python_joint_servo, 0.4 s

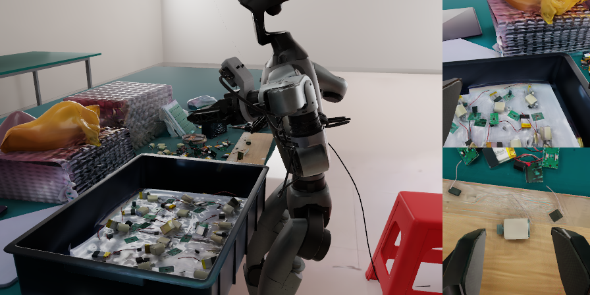R joints 42 -22 -44 -34 25 38 45, 92 -325 62, 65 3 -76, 3 -100 -2, 42. L joints 7 45 98 -45 -36 85 -82, 156 284 267, 90 -35 -25, -35 -94 2, 82. Camera 17 1053 457, 13 -94 -32, -99 -14 0
right.servo_j([0.742, -0.389, -0.773, -0.591, 0.437, 0.658, 0.791])
right.gripper.move(0.042)
left.servo_j([0.118, 0.790, 1.711, -0.786, -0.620, 1.486, -1.432])
left.gripper.move(0.082)

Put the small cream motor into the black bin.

right.servo_j([0.641, -0.376, -0.628, -0.460, 0.329, 0.573, 0.734])
